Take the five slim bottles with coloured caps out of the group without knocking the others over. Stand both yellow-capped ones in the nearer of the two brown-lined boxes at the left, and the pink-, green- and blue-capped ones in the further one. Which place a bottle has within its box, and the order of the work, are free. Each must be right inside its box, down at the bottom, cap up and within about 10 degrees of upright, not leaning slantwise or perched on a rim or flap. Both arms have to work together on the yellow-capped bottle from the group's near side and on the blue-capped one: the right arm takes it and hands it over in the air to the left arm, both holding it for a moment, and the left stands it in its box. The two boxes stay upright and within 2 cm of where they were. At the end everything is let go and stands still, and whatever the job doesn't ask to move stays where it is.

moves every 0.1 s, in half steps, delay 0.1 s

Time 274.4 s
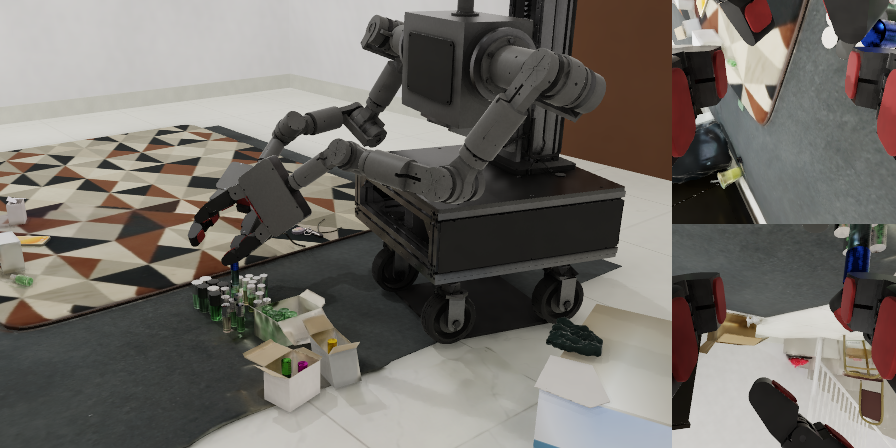C520 R414687728462549421592509462106e515625851 L417678715429561534551579467106e552617636

R496498493 L496498495
R498498492 L497498497
R498498492 L499498496
R498498494 L499496498
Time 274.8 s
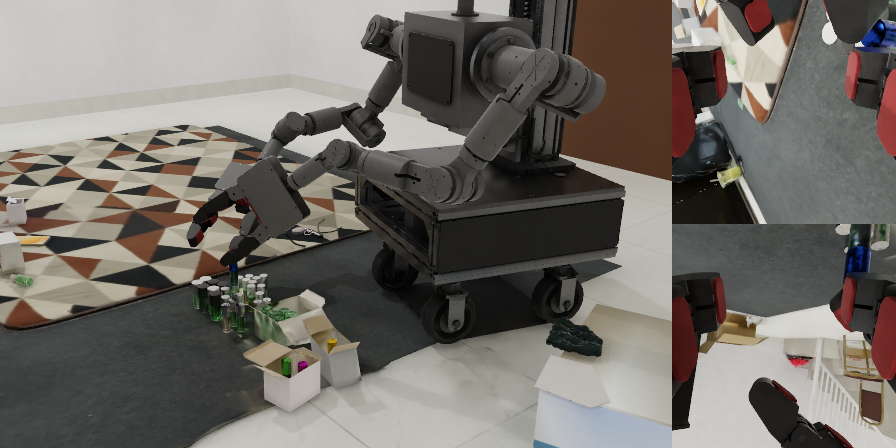C520 R414687727462549421592510462106e514625850 L417678714429561534551579467106e552617635

R498498494 L499498498
R496500495 L497500499
R496498495 L497498499
R498498494 L499498498
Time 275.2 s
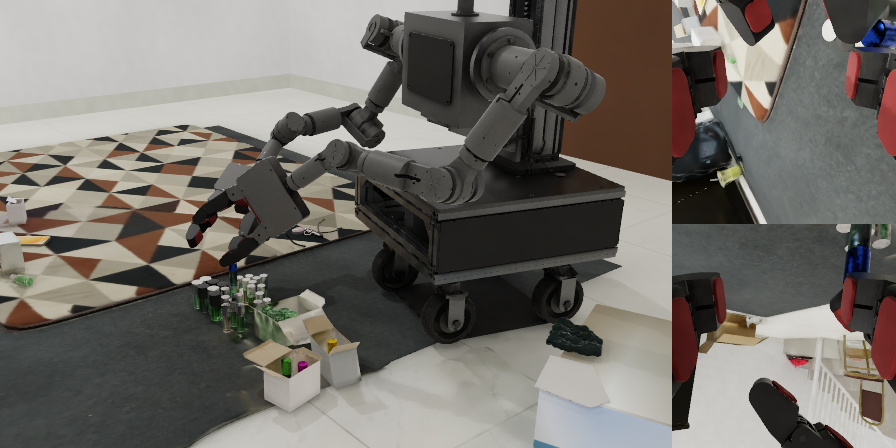C520 R413687726462549421592509462106e514625849 L416678713429561534551579467106e552617634

R498498494 L499498498
R498498494 L497498497
R498498494 L497498497
R498498494 L499498498
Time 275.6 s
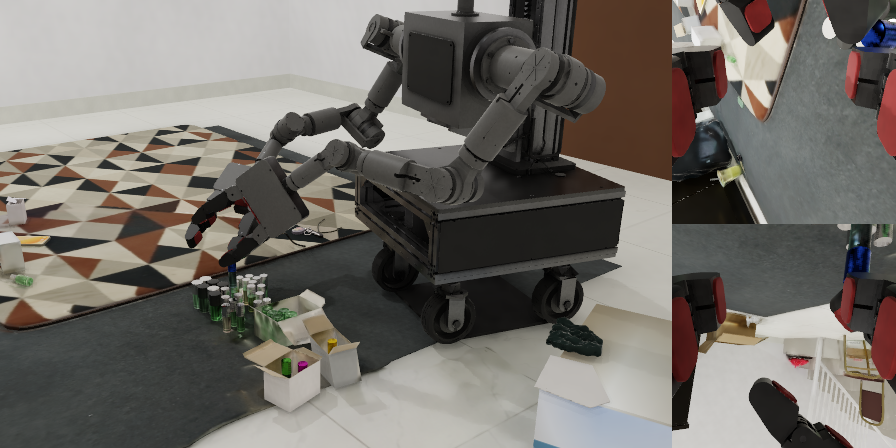C520 R413687725462549421592510462106e514625848 L416677712429561535551579467106e551617634

R498500494 L499498498
R498500494 L499498498
R498498494 L499498498
hold
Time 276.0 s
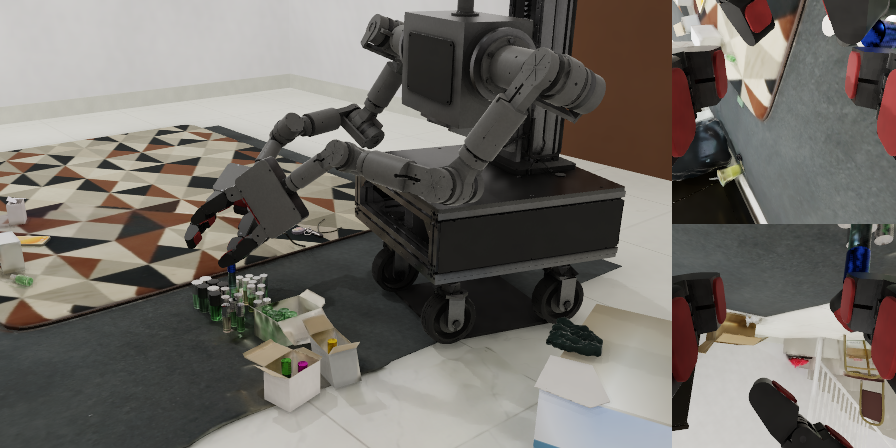C520 R413687724462549421592509462106e513626848 L416677711429561534551579467106e551617633

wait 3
L498500501
R499500496 L497500499
R498500494
R498498494 L498498501
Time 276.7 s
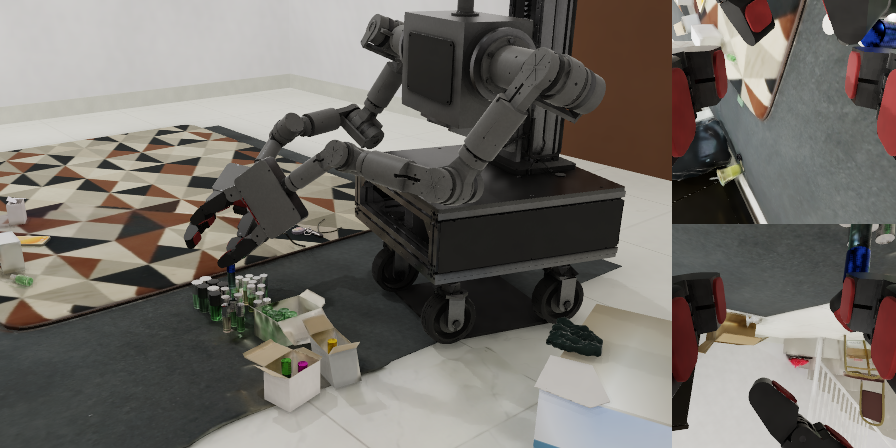C520 R412687723462549421592510462106e513626847 L416677711429561535551579467106e551616633

R499498496 L497498499
R498500494
R498500494 L497498499
R501498496
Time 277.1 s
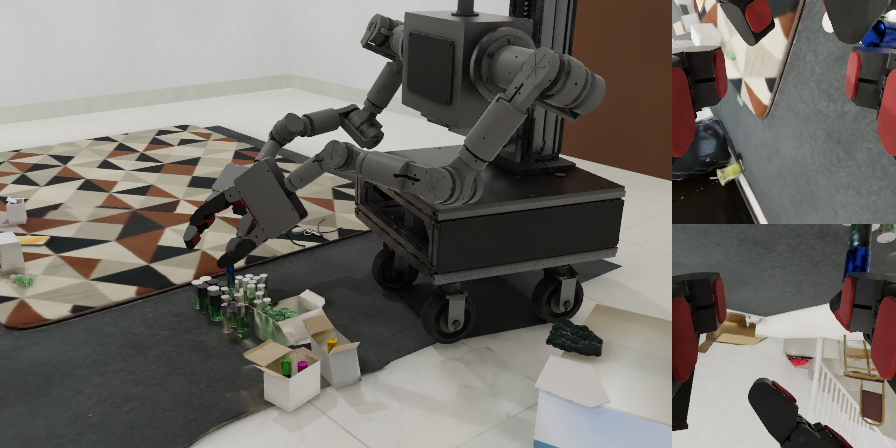C520 R412687723462549421592510462106e512626847 L415677710429561534551579467106e551616632

hold
hold
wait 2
R496500487 L497498490
R490500476 L493498479
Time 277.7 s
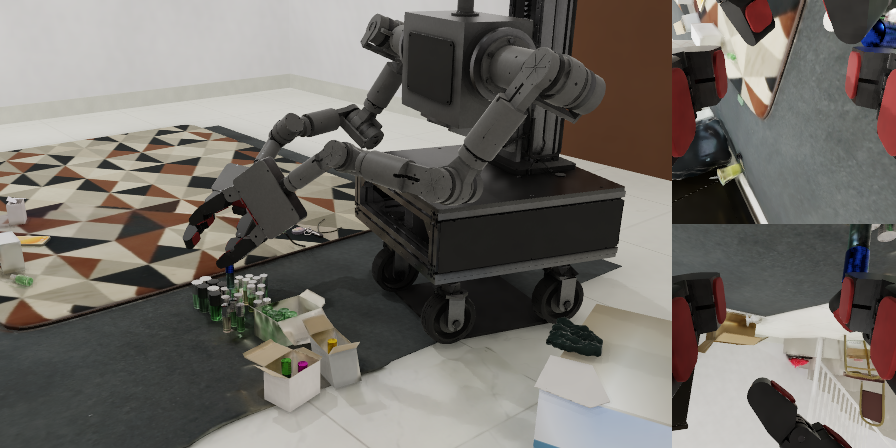C520 R412687722462549421592510462106e512626846 L415677709429561535551579467106e551616632

R494498481 L493500485
R492498481 L493500485
R490500476 L492498480
R493498479 L493498485
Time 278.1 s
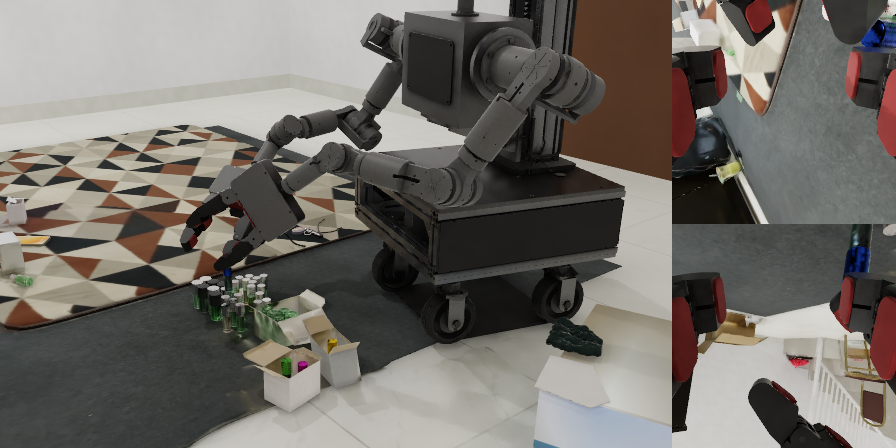C520 R410687718462549421592510462106e510626843 L414678705429561535552579467106e550616629

R493498483 L493498485
R492498480 L493498483
R493498479 L493498483
R494498481 L493498485
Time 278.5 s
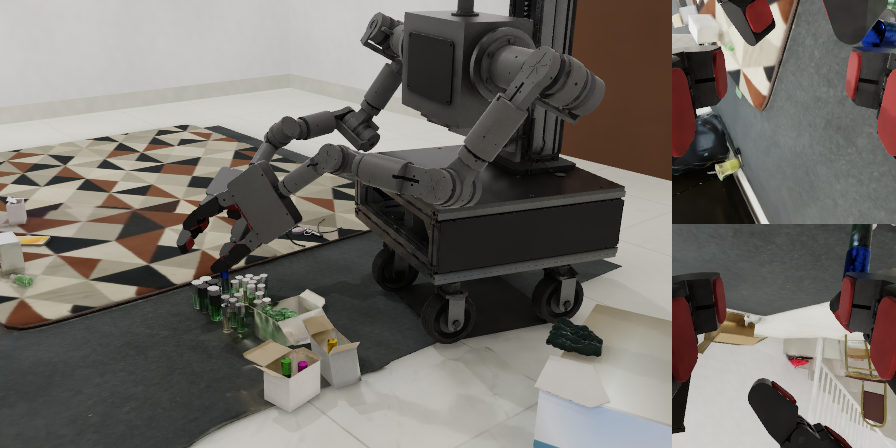C520 R409687714462549421592510462106e508626839 L412677701429561534552579467106e550615627

R493498483 L494498487
R493498483 L494498487
R495498485 L495498489
R496498487 L495498491
